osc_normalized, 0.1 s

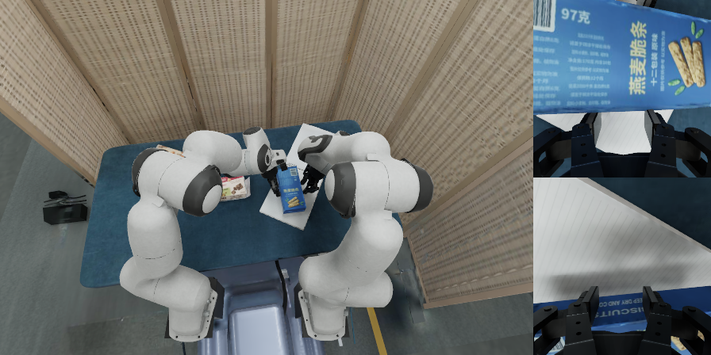R 444 -208 77, -14 37 -92, -99 -10 12, 42. L 426 -84 82, -28 -32 -91, -94 -13 33, 42. Camera -118 -22 1135, 50 -1 -87, -1 -100 1

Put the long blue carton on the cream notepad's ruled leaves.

[0.009, -0.013, -0.024, 0.000, 0.006, 0.002, 0.00, 0.011, -0.016, -0.024, 0.000, 0.000, 0.000, 0.00]
